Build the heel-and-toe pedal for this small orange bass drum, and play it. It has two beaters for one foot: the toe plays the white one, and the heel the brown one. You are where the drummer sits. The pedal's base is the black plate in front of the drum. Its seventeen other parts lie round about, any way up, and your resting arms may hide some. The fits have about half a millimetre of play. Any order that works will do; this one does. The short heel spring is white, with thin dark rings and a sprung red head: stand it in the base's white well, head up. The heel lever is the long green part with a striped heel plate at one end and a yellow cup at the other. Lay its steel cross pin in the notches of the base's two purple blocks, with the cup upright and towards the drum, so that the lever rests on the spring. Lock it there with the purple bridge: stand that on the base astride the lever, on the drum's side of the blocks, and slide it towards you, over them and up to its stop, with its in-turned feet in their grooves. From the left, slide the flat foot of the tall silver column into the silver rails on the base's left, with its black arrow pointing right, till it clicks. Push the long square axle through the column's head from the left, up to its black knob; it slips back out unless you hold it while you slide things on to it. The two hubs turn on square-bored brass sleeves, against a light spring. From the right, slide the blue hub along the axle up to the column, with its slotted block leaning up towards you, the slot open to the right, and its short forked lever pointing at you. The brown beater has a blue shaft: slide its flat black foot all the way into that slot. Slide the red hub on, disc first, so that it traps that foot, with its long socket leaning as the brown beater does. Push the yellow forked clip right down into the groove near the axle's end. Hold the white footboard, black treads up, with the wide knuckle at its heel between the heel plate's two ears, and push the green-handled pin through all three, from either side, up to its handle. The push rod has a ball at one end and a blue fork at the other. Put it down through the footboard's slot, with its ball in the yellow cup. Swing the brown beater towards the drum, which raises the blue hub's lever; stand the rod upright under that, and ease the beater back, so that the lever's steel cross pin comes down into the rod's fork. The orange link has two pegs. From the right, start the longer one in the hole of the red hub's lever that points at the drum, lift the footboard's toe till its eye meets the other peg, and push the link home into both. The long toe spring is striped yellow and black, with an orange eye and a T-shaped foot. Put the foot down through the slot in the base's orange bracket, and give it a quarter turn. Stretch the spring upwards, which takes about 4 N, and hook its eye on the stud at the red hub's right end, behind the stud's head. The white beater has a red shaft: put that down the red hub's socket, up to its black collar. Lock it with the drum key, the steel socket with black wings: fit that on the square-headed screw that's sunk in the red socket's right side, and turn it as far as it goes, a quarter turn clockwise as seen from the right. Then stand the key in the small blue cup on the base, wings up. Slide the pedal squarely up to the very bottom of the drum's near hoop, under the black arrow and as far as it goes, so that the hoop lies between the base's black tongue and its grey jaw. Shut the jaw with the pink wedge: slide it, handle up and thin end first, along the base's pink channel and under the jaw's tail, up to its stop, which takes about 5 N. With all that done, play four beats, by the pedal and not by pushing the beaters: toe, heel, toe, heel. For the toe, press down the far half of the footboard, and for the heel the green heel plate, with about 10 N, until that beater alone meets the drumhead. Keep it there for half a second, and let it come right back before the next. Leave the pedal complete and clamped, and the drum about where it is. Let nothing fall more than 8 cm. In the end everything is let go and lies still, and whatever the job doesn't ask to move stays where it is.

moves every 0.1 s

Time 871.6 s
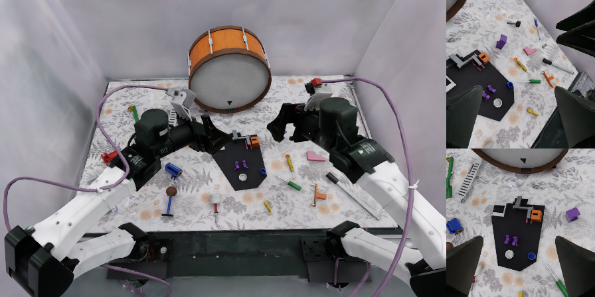C559 R540647360460542582591530529088 L496645352577522559561451438089

R505500498498502498500 L495501503499498502500
R509501496496503497500 L490502505498495504500
R519500490491506492460 L479503509495490508460
R528496486488509489460 L470500512494486512460
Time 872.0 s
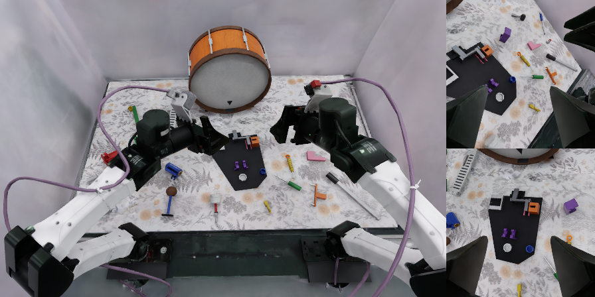C559 R542649358462548579592529526063 L494648352575529560565451443063

R537492480486512486460 L459496513493483515460
R544497474483513483460 L452494513493481517460
R536504477486511485460 L462498508495485513460
R537506474485510484472 L461502502493486514471
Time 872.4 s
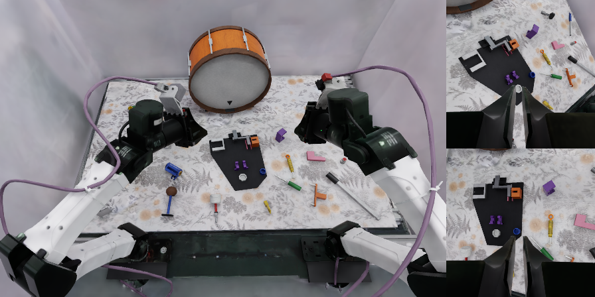C559 R551645352476561576597521514004 L484647355560542568579456457004

R538506470485510484493 L459502498493487515491
R534501474487508486500 L462496499495488513500
R534497473489508486500 L458492496495487515500
R534498472488507486500 L454495491493487516500
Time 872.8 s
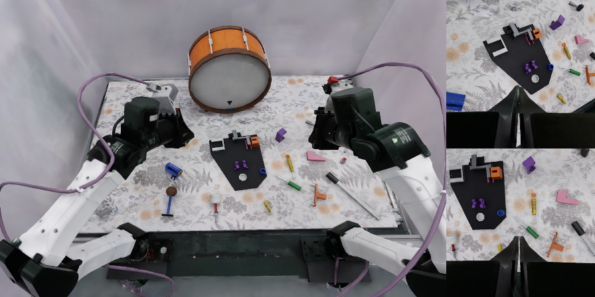C559 R558645345487571569599512506000 L474649354546555570588464469000

R529499477490506487500 L460494492495489514500
R524499482493505489500 L456494489494488515500
R519500486495503491500 L454496484493488516500
R515499490496502493500 L458494484494489515500
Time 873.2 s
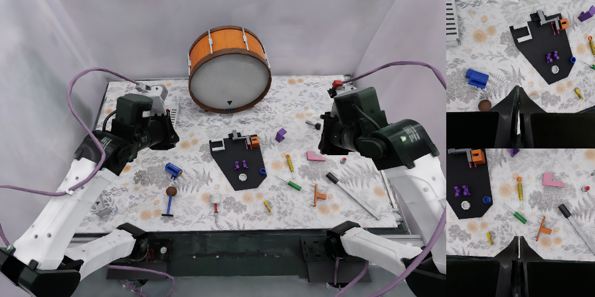C559 R563646340495577563600505501000 L464649351531565569595475481000

R512496495498502494500 L456492481494490515500
R509495498500502495500 L458492479493491515500
R507496499501501496500 L459491479494491514500
R507496500501501496500 L468491484496493511500
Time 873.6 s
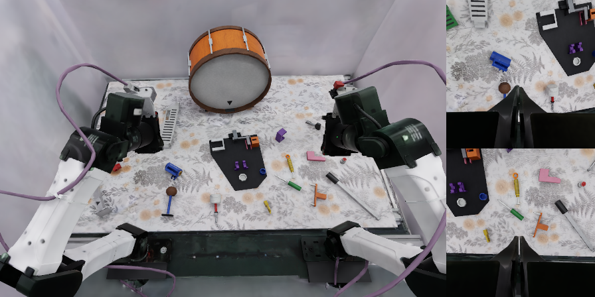C559 R565645339497578562600504500000 L455648347518572567598485489000

R507496500501501497500 L473493485496494510500
R506496500501501497500 L475493486497495509500
R503497500 L477491488498495508500
R502499500 L479491490499495507500
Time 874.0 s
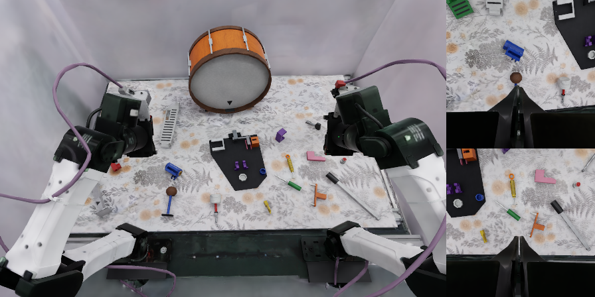C559 R566645339500578563600501499000 L449648343509577563600493494000

L481490491499496506500
L482490492500496505500
L485490494501497504500
L486490494501497504500
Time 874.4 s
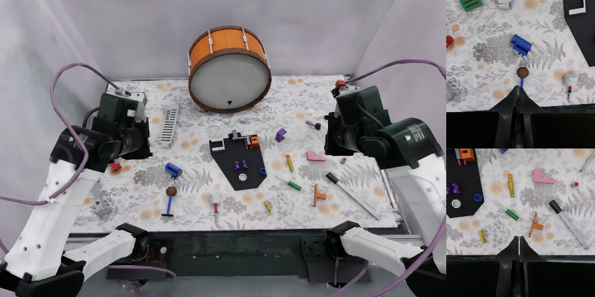C559 R566645339500578563600500499000 L446648341505579562600496496000

L487490494501497504500
L487489494501497504500
L488489496501497503500
L490490497502498503500
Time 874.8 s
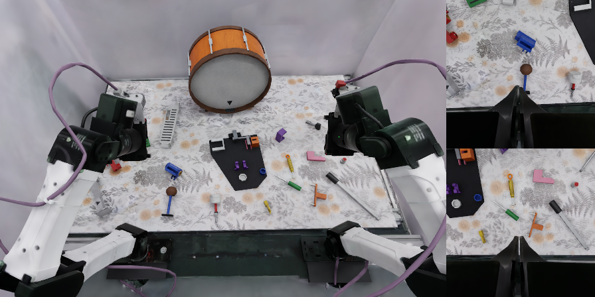C559 R566645339500578563600500499000 L444647339503580560600498497000

L491490499502498502500
L492491500502498502500
L493491500502498502500
L493491500502499501500
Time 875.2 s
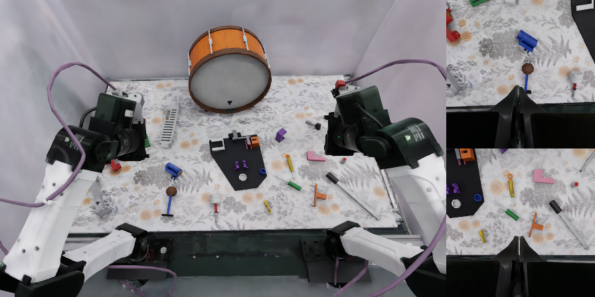C559 R566645339500578563600500499000 L443647339502579561600499498000

L494492500
L496496500
L499498499
hold
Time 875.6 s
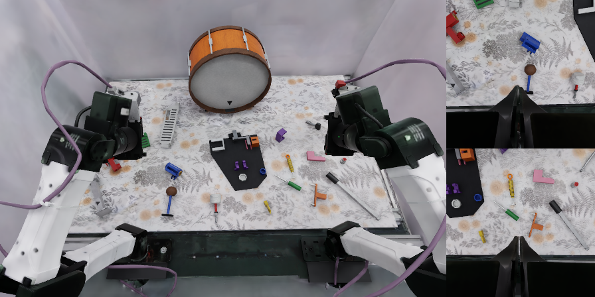C559 R566645339500578563600500499000 L442645339501579561600500499000

hold
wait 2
R500496507501500501500 L500496507502500499500
R500493514502499501500 L500493514503500499500
R502486527505499501500 L497486527506500499500
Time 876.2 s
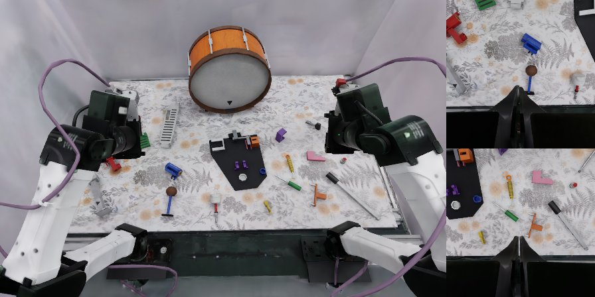C559 R567644341501578563600500498000 L441644340500578562600500500000

R502480536508498502500 L497481539508501498500
R501478538510497502500 L498480542509501498500
R501476540511496502540 L498478543510503498540
R502477537511496502540 L499479540510504498540
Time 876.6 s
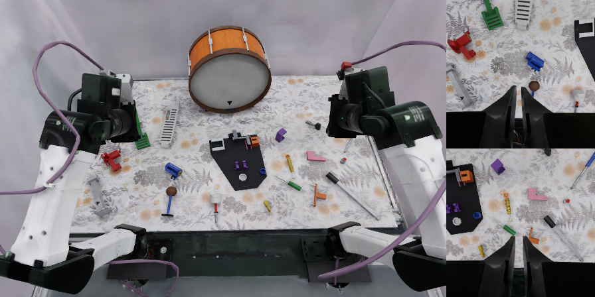C559 R570639351502574567600500496023 L438639351498574567600501502022

R503478535510496501540 L498480537510504498540
R501482528509496501540 L500484531509503498540
R500484524508495501540 L501487526507504498540
R500485520508496501532 L501488523507503499532
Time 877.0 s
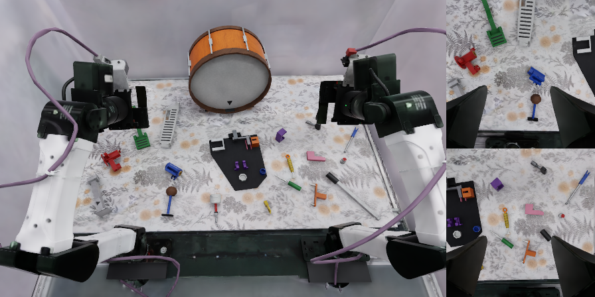C559 R572636358502571571600500497078 L436635357498570571600501502078

R500486519507496501511 L500489522506503499511
R500487517507497501505 L500491519506503499505
R499488516506497501500 L501492518505503498500
R499489514506497501500 L501492516505503498500
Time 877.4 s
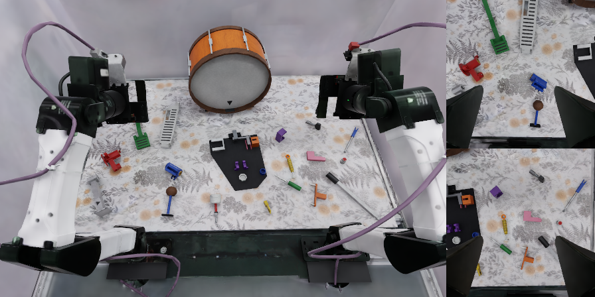C559 R573634361502568573600500498088 L435633361498568573600502501088

R499488513506497501500 L502492516505502498500
R499488513506497501500 L502492516505502498500
R499489512505497501500 L502494515504502498500
R498490510505497501500 L503495513504502498500
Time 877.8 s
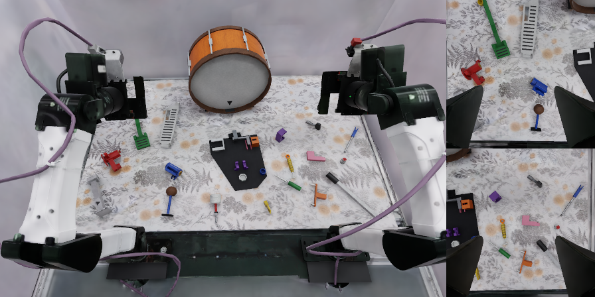C559 R575633364502567574600499498088 L434631364498566575600502501088

R497492508504498501500 L504496511503502498500
R496493506504498501500 L505497509503503498500
R496493506504498501500 L505497508503503498500
R496493506504498501500 L505497508503502498500
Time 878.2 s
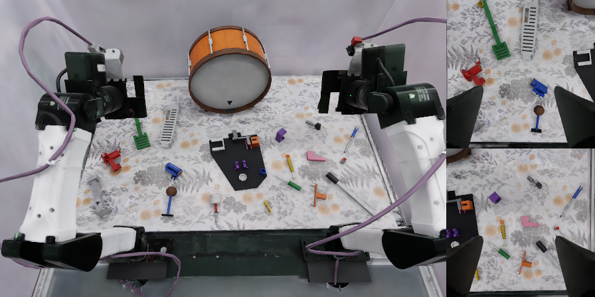C559 R575632364502566575600499498088 L434631364498566575600501501088

R496493505504498501500 L504497508502502498500
R497494505503498501500 L504498507
R498495503 L503499505
R499497502 L502499503
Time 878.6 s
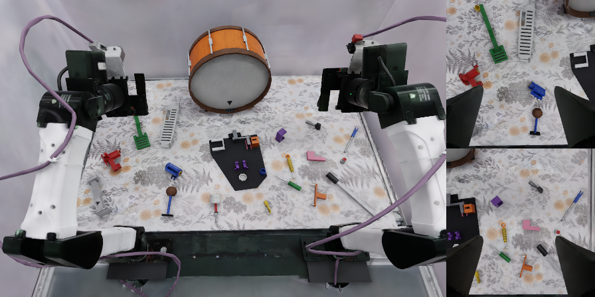C559 R574631365501565576600500499088 L435631366500565576600500500088

hold
hold
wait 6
R504508503497501499500 L505502498502502499500
R507515507494502499500 L510502498503504499500
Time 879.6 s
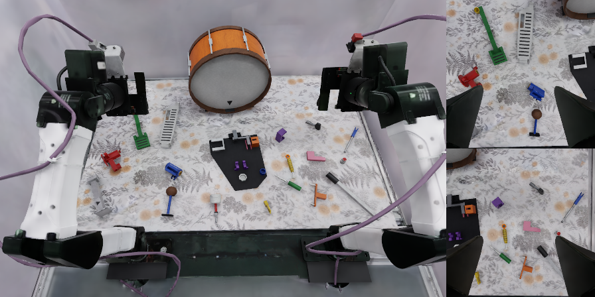C559 R574631366500565576600500499088 L435630367501564577600500499088

R513528511490504499460 L517504495506508497500
R517537512487505499460 L523508492508511497500
R519540510486505499462 L526510491509513496500
R519543507484504499488 L528508491510514496500
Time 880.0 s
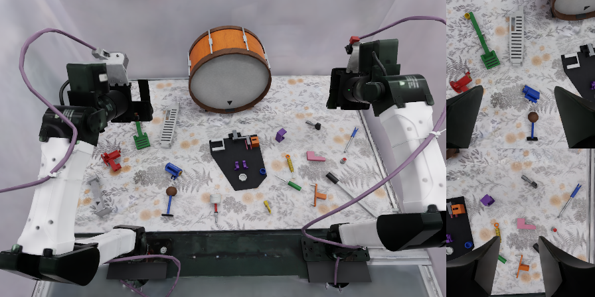C559 R579639371505571570600499494046 L438632364507559580600497493088

R520547504483504499493 L529507493511514496500
R521550502482504500500 L530509493511515496500
R514539498485503500500 L523507495509512497500
R514538495485503500500 L522507494509512497500
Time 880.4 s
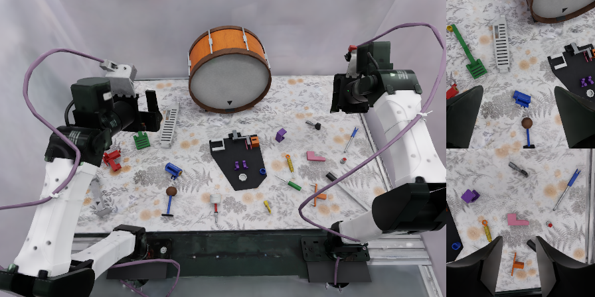C559 R586651375509581558599497489039 L445634361520550584598494481088

R515539493485503501500 L523508493510512497500
R519545491482504501500 L527513490510514497500
R516539490484503501500 L522510492508512498500
R516541487483504502500 L521508492509512498500
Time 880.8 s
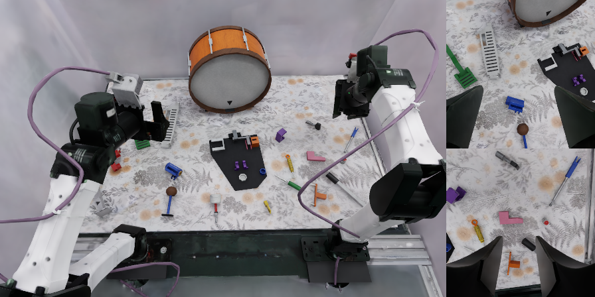C559 R592661376510587549599497485039 L450636358529542586595493471088

R515541484482503503500 L522510492510512498500
R518546482480504503500 L525517488510514497500
R513539482483503503500 L521512490507512498500
R513541478482504503500 L520510490509512498500
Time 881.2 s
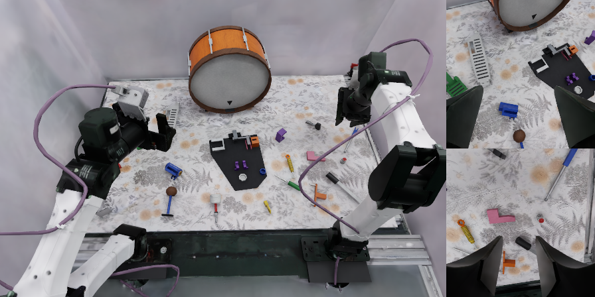C559 R598671375511592537598497480039 L455639355539534586592493462088

R512539476482504504500 L522511489510513498500
R515543475480505505500 L525520485510514497500
R517549471478505507500 L525520481511515497500
R516548468478505507500 L524516483512515497500
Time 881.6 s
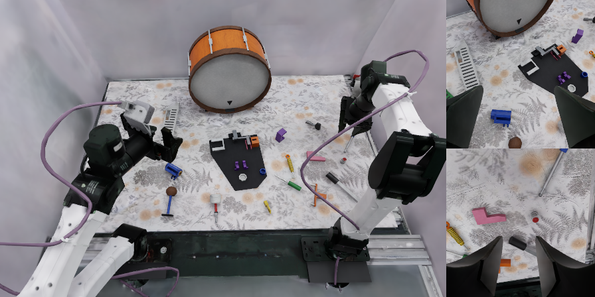C559 R604683373509597524597497475039 L460644350549525584587494451088

R511540468480504507500 L522514485511514497500
R505529472484503506500 L518511489509512498500
R502523473486502505500 L517511490508511498500
R499520474486502505500 L515513490506510499500
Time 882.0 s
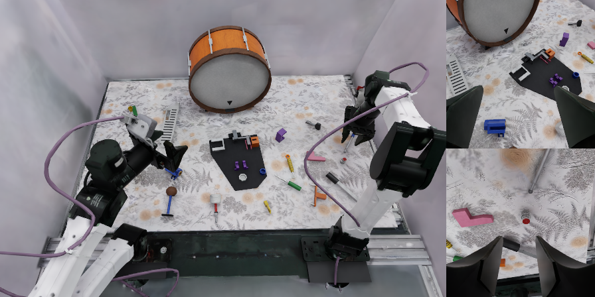C559 R608690369506599515596498471039 L464645347556516581582496443088

R499519474487502505500 L514515489505509499500
R498518474487502505500 L513514490505508500500
R499516474488502505500 L511513492504507500500
R498514475488501505500 L510514493503507500500
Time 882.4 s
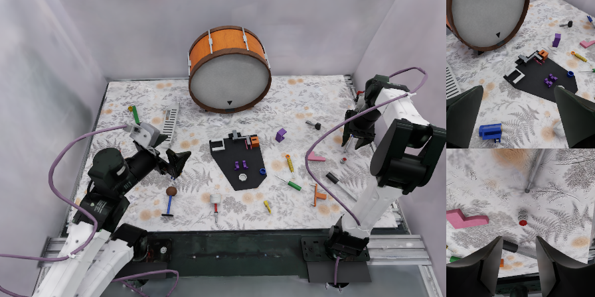C559 R610694368505599510595499470039 L467647344562511578578498438088

R496513475488501505500 L509514493503506500500
R496514475488501505500 L509515492503506500500
R495512476489501505500 L509514492502506500500
R494509477490501504500 L508512494501505501500
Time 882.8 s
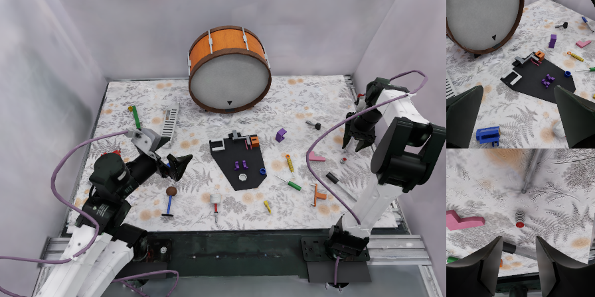C559 R611696367503600508595499469039 L468648343564508576576499435088

R493507478490500504500 L506511496500504501500
R492506478491500504500 L505511497500503501500
R493506479491500504500 L505512497499503501500
R493505479491500504500 L504512497
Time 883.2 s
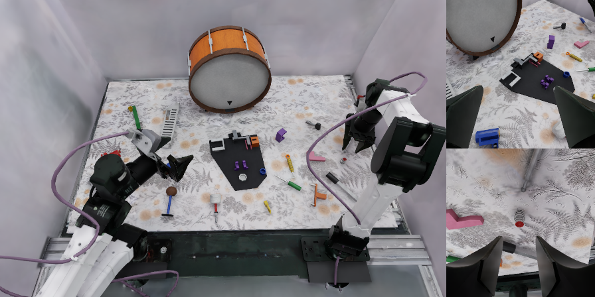C559 R610697365502600505595500469039 L469649343566507575575500434088

R493504481492500503500 L504511497
R495503486494500502500 L502506498
R497501492496500501500 L501502499
R499500497
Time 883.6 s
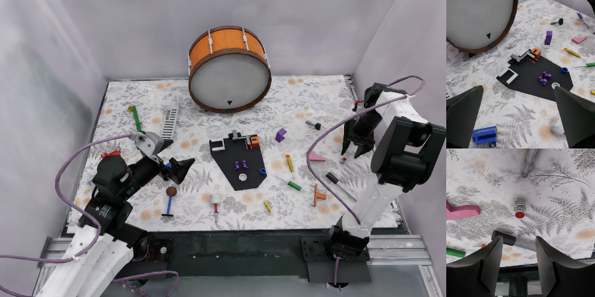C559 R609698361499600499595500469039 L469651342567508574574500433088

hold
R501499502
R501499503
R501499503
R501499503
R501499503
R502499503
R501499503
R502499503
R501498503
R502498503
R501499502
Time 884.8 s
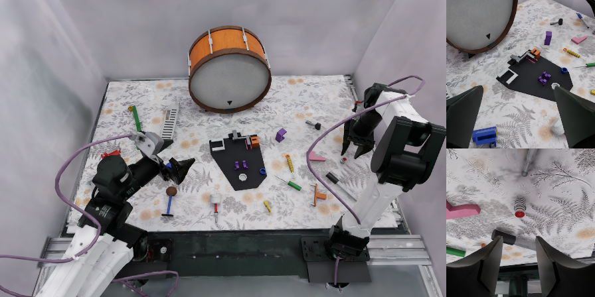C559 R609698361499600498595500469039 L469651342567508574574500432088

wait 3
R500502500
R500503500
R500506500
R500509499
R499510498
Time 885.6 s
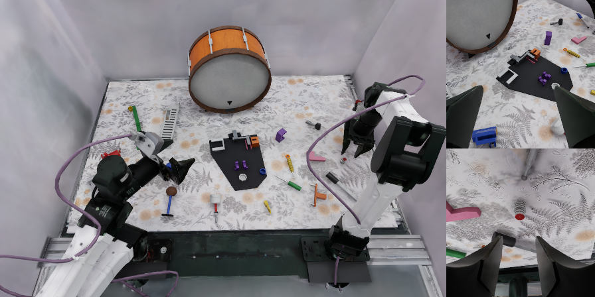C559 R609698362500600500595500469039 L469651342567508574574500432088

R499513496
R498515495499500500500
R498515495
R498516495
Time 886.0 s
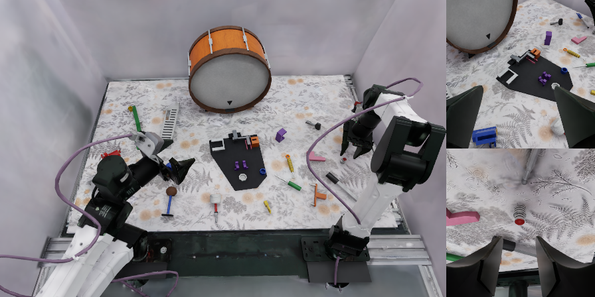C559 R609701362500600500595500469039 L469651342567508574574500432088

R498515496
R499515496
R499516495499500500500
R499516495
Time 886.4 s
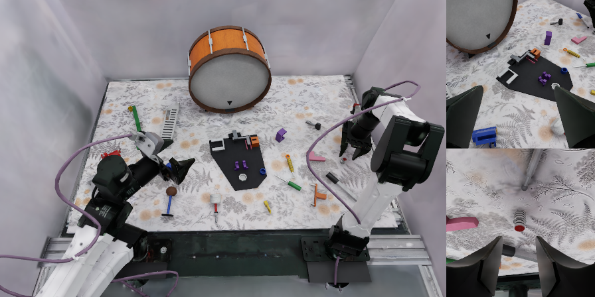C559 R609703362500600501595500469039 L469651342567508574574500432088

R498515494
R498514495500500500500
R499515496
R499514495
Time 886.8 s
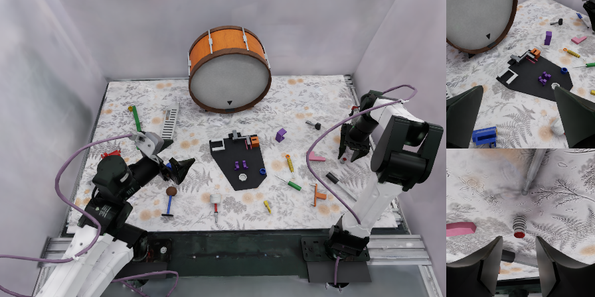C559 R609706361500600502595500469039 L469651342567508574574500432088

R499512496
R498512496
R498510495
R498509495
